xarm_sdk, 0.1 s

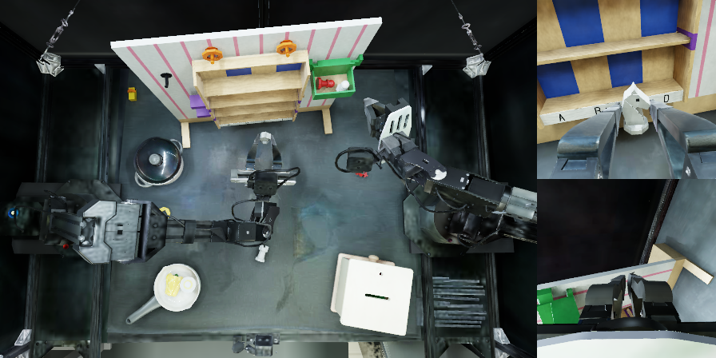R 237 -226 210, 79 37 -49, -45 -19 -87, 0. L 190 -4 112, 100 -5 -3, -6 -100 -3, 24. Camera 15 -2 855, 11 -1 -99, 0 -100 1
right.set_servo_cartesian([237.3, -226.0, 209.8, -119.1, 1.1, -65.4])
right.set_gripper_position(0)
left.set_servo_cartesian([189.5, -3.5, 111.8, -129.6, -87.4, -53.5])
left.set_gripper_position(341)

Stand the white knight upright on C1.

right.set_servo_cartesian([238.9, -226.3, 200.8, -120.3, 0.0, -65.5])
left.set_servo_cartesian([200.7, -6.4, 120.1, -124.8, -89.2, -57.9])
left.set_gripper_position(0)
